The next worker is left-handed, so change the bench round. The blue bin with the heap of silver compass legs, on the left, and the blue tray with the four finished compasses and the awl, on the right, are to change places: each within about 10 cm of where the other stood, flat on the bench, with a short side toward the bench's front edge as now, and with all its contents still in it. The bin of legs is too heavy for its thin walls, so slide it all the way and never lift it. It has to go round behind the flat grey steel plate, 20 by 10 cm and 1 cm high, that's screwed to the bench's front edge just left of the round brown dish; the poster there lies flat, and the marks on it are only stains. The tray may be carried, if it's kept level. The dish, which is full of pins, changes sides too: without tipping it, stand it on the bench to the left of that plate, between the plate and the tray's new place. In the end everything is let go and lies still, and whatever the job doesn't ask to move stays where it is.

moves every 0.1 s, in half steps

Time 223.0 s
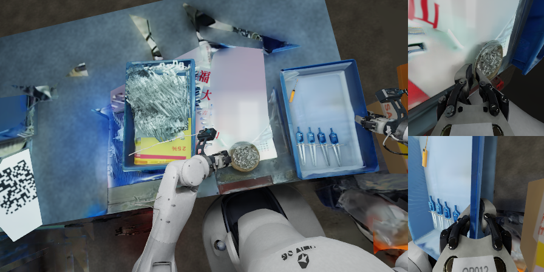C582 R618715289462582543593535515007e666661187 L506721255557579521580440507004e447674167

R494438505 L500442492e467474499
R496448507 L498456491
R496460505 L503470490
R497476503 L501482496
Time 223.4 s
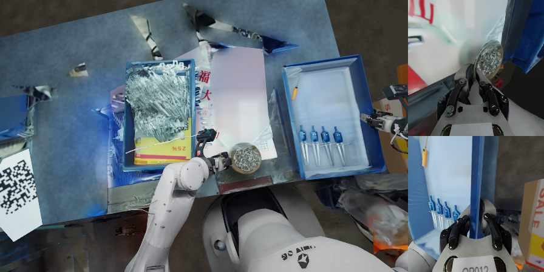C582 R618707289462582543593535515007e667660188 L506713253557579521580440507004e443671167

R496486505 L499490502e489492501
R497492503 L499494502e491492502
R497492503e496508501
R497492503
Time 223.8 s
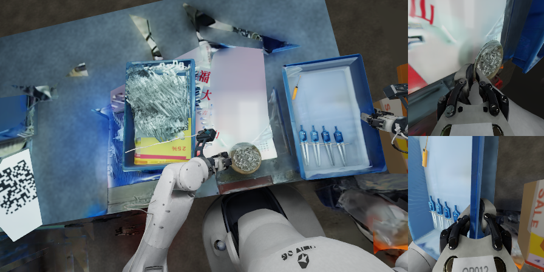C582 R618706289462582544593535515007e666660188 L506712253558579522580440506004e441670167

R495492503
R496496501
R498496499
hold
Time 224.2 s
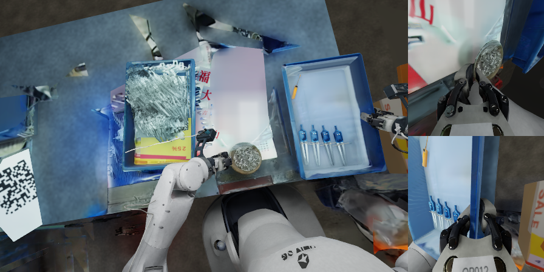C582 R617705290462581544592535515007e666661188 L506712253558579522580440506004e441669167

hold
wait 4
R491498504 L491500493
R482498505 L485500487
R462496510500496500495 L466502474
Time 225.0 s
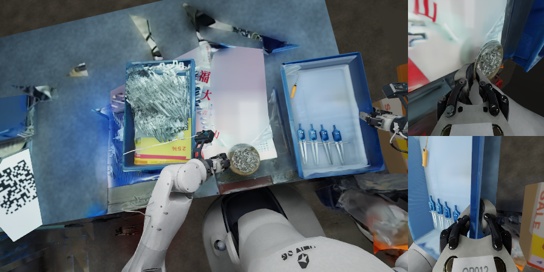C582 R615705291462581544592535515007e666660190 L504711251558579522580440506004e439668164

R446496514500492500495 L451502461
R426492520500490500495 L433502450e458462438
R412492523500488500495 L427502444e453452430
R402490524500486500495 L420504439
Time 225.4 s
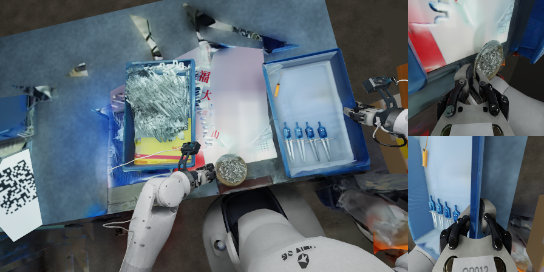C582 R599703295458581542591536522007e668656202 L491711241558578522579439506004e432661153

R401492526498488499495 L420504439
R407492525499488498495 L416502445499496502497
R449496519501492496494e484492556 L449502469
R442492521501494496495e463544548 L446504470
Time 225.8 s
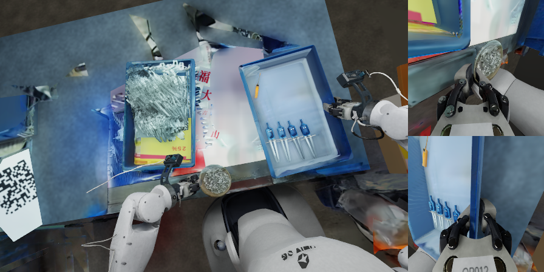C582 R584702299457582538590534528007e665650218 L478711232558579523580440507004e427652142

R418482526500492500494 L427502471501496498497
R395468526501488504494 L396506472499490502497
R399458527501490502494 L391504481499486502497
R404454524502490501494 L390504483498486501497
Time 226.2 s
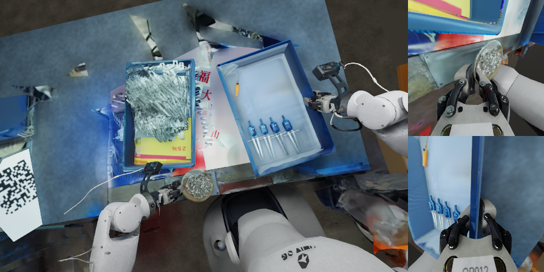C582 R568697302455582535588535533007e654661229 L462711228557578526579439510004e425644136

R407448521501490502494 L388506484498486501497
R407446519501490502494 L388506484499486502497
R408448517500490500494 L388504484499486502497
R408450517500492500494 L390504485498486501497
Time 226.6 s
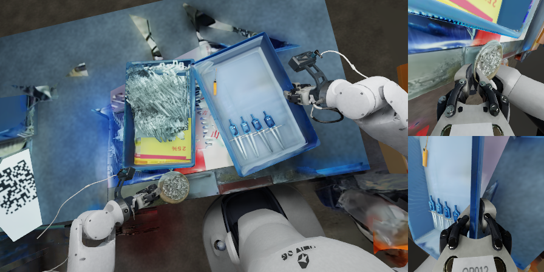C582 R547686306451581532584535541007e638662244 L438712225554578531577439519004e423638134

R405460512502492501494e431474557 L389504487499486502497e501504504
R404468508502494501494e435468552 L389502489500486500497
R404482501500494500494 L399508490500488500497
R399488498 L407514492502490501497
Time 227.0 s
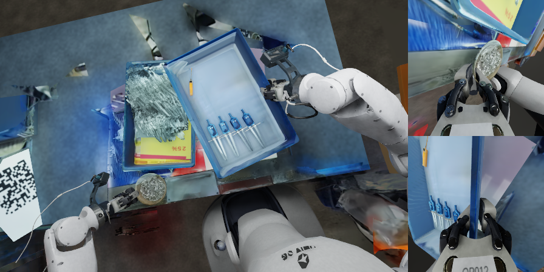C582 R527680306449581530582535545007e623658253 L417713223551579535576440525004e423640136

R397498495498496499494 L425530493500492500497
R396500493 L439538495
R396502493501496498494 L457540496e498516537
R396500493e416476515 L467538499e498508535
